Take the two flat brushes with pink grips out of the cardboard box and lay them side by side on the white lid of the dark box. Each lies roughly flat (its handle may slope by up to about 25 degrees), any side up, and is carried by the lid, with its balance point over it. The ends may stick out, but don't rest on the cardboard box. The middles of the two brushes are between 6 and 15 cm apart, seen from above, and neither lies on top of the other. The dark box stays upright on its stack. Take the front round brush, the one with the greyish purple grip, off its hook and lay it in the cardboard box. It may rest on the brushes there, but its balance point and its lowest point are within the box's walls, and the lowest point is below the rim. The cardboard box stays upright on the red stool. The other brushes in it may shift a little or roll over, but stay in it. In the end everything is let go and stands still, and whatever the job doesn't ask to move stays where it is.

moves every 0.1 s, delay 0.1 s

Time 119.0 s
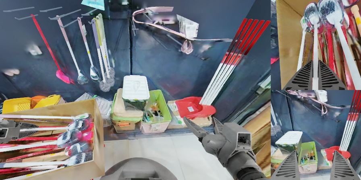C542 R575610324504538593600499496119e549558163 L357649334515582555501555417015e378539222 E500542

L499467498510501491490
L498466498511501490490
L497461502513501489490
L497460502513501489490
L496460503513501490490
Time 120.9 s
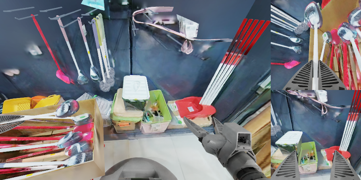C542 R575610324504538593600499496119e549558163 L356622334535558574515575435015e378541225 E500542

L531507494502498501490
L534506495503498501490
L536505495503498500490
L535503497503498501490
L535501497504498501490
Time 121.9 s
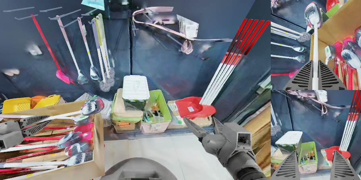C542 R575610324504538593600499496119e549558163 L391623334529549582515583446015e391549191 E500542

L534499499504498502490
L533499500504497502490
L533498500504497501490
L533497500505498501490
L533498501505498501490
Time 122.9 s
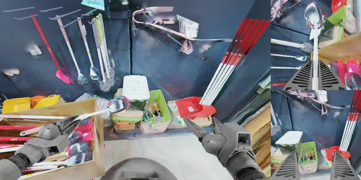C542 R575610324504538593600499496119e549558163 L426624335522540589516589457015e409560178 E500542

L524496523498493498490
L522496525497492498490
L522493527498492497490
L521492527498492497490
L521493527498492498490
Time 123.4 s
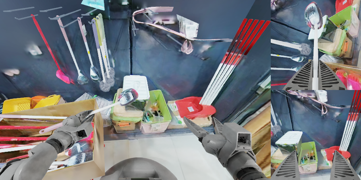C542 R575610324504538593600499496119e549558163 L443626346513546588527584452015e416577187 E500542

L521492528498492497490
L520492528498492497490
L520492528498491497490
L520494528498491496490
L520494528498492496490
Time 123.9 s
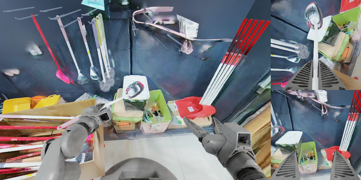C542 R575610324504538593600499496119e549558163 L457626357505552586537579450015e428595205 E500542

L521495528498492497490
L522495528497491496490
L523496527497491496490
L524495527498492496490
L525496526497492496490
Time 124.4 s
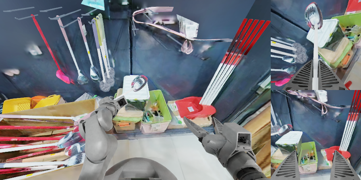C542 R575610324504538593600499496119e549558163 L470626369497557582548573451015e447605228 E500542

L525496526497492496490
L526496526497492495490e529495548
L526497525497492496490e524492550
L523495527497492497490
L525496526497493496490
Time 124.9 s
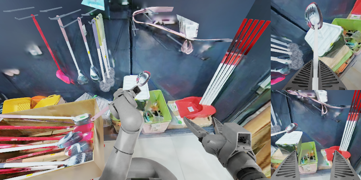C542 R575610324504538593600499496119e549558163 L484627381490563577558566453015e463603249 E500542

L522501522497494495490e518485539
L516505519498494496490e510486535
L510514515498496496490
L506521511499497494490
L500528507499498494490
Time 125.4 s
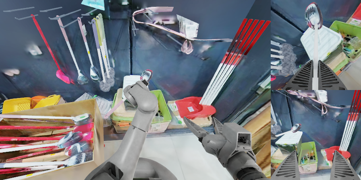C542 R575610324504538593600499496119e549558163 L494632390490569572567558454015e471598264 E500542

L497531503499499495490e487505498
L497521500499500497490e486504500
L492517501499499498490
L496517502500499497490
L497517501499499498490
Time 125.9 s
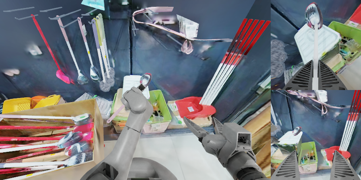C542 R575610324504538593600499496119e549558163 L494644392496571571573551453015e467599263 E500542

L499515500499500498490e491502500
L498508501e489502502
L493505502500499500490
L496504502
L497506502500499499490
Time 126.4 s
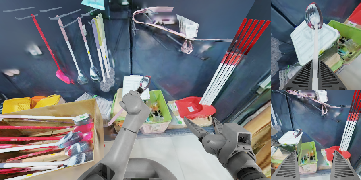C542 R575610324504538593600499496119e549558163 L495651392498572570574548452015e465600263 E500542

L498505501
L498505500e492502500
L498506500500500499490e491502501
L494504501
L495503502
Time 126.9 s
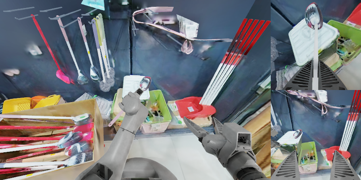C542 R575610324504538593600499496119e549558163 L495654392500572569575546452015e463601263 E500542

L497502501
L498501499
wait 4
L498499501
L498499501
hold
hold
hold
L499500500500500499529
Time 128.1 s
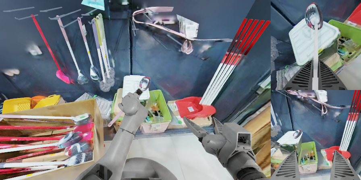C542 R575610324504538593600499496119e549558163 L494654392500572569575546452015e463601263 E500542

L499500500500500499529
L501501500500500500523
L502502499
L502502499
hold
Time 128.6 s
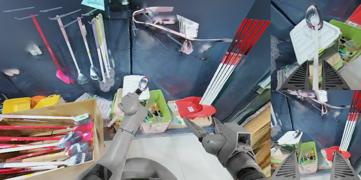C542 R575610324504538593600499496119e549558163 L493654392499572570575546453043e463601262 E500542

hold
L501492493
L501483488
L493469482503501505500
L490458478505502509500
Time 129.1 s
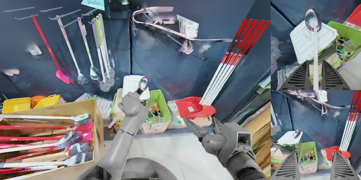C542 R575610324504538593600499496119e549558163 L495651390500572570575546452043e462601262 E500542

L486462482507503513500
L484467489509504515500e497506480
L484470491509505516500e502507472
L491473488508506515500
L484471485508506516500
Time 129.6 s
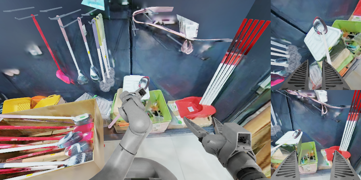C542 R575610324504538593600499496119e549558163 L489629382489558581556571457043e457604254 E500542

L473470483507506517500
L469482482502506511500e474505472
L468493482498505505500e475503471
L470497481496504503500
L469498482496503502500
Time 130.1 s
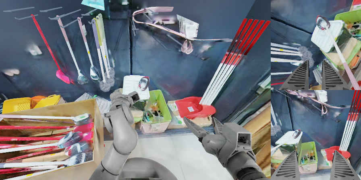C542 R575610324504538593600499496119e549558163 L477619375487551585537582457043e447606243 E500542

L467498483496503502500
L468499482495504501500e475496477
L468498482495504501500e478495476
L471500481495504501500
L470500482495504501500
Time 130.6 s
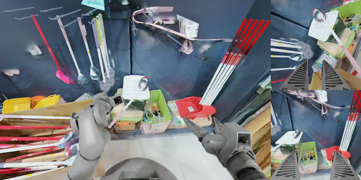C542 R575610324504538593600499496119e549558163 L460619367491557581533579448043e433604234 E500542

L469499482495504502500
L469498482495504502500e473487480
L470498482495504501500e474485479
L471499481495504501500
L470499481495504502500
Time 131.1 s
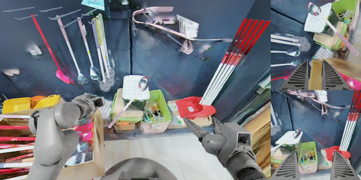C542 R575610324504538593600499496119e549558163 L442618357496565576528574438043e416597225 E500542

L470500482495505502500
L470500482495505502500e465469479
L470500482495504502500e465465479
L468500483495504502500
L468502486496504502500
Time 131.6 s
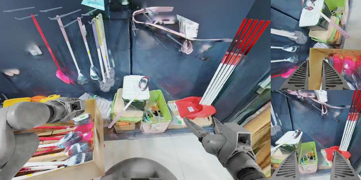C542 R575610324504538593600499496119e549558163 L426618349500571570522568430043e402584214 E500542

L466505489497504502500e482469479
L467506491497504501500e480466481
L466508492497504502500
L465508495497504502500
L465508497498504502500e486472492
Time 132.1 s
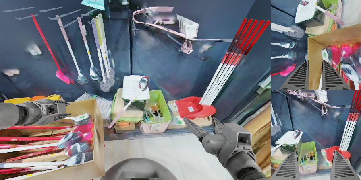C542 R575610324504538593600499496119e549558163 L409619345504575566515565426043e394571205 E500542

L464507498499504502500e483467493
L464509495497504502500
L465508496497504501500
L464506498498504501500
L464506499499504502500e487475504
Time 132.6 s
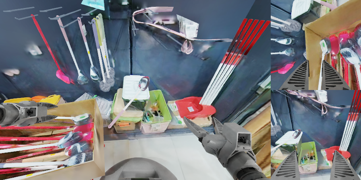C542 R575610324504538593600499496119e549558163 L393622343507577564509563423043e390561203 E500542

L464504499499504502500e486472506
L464508496498504502500
L464506498498504501500
L464504499499504501500
L463502500499504502500
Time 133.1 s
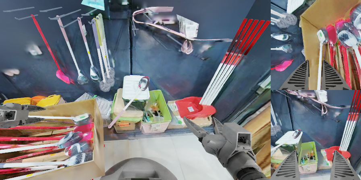C542 R575610324504538593600499496119e549558163 L373626342510579561502561421043e384551208 E500542

L466504501499504501500e489482519
L467504503500504501500e489482522
L474511504499503501500
L481515507499502501500
L490518514
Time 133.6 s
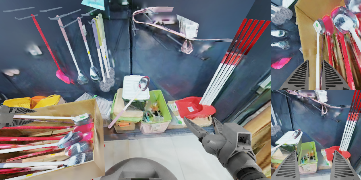C542 R575610324504538593600499496119e549558163 L358631342513580558496559420043e380545217 E500542

L495521515
L497512512
L498509510
L499511510
L498510509
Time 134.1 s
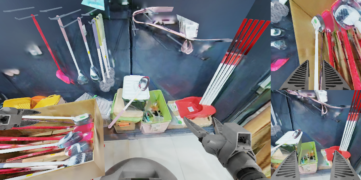C542 R575610324504538593600499496119e549558163 L357641347513580558496559419043e379546225 E500542

L498507509
L498506507
L497503506
L497503505
L497503504
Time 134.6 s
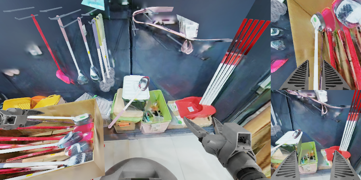C542 R575610324504538593600499496119e549558163 L357645350513580558495559420043e379547229 E500542

L497503504
L497503504
L497502504
L498501503
L498500502
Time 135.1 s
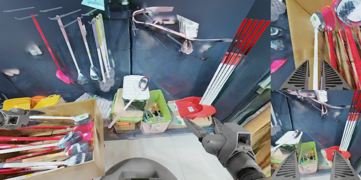C542 R575610324504538593600499496119e549558163 L357647351513580558496559420043e379547231 E500542

L498500501
L498500501
L498500501
L498500501
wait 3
L500508506500500500484
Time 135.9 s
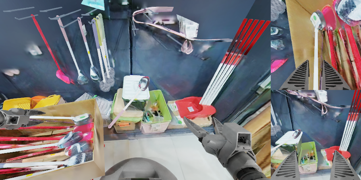C542 R575610324504538593600499496119e549558163 L357647351513580559495559420043e379547231 E500542

L501514510500501500484
L499506511501500501494
L500502511
L502507508
L500506508
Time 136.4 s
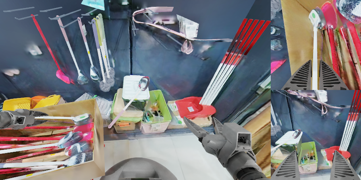C542 R575610324504538593600499496119e549558163 L358652354512580558495559420026e379549235 E500542

L499503508
L499502506
L500502505
L500502504
L500502504
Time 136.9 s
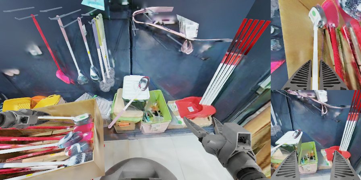C542 R575610324504538593600499496119e549558163 L358656357512580558495559420026e379550239 E500542

L501503503
L501502503
L501501501
L501500501
hold
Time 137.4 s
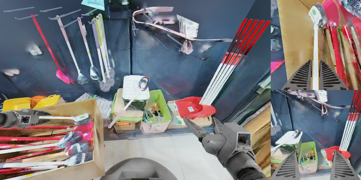C542 R575610324504538593600499496119e549558163 L358657358512580559495559420026e379551240 E500542

hold
L500501499500501500474
L500500499500501500474
L500501499499500500484
L500501499499500500484
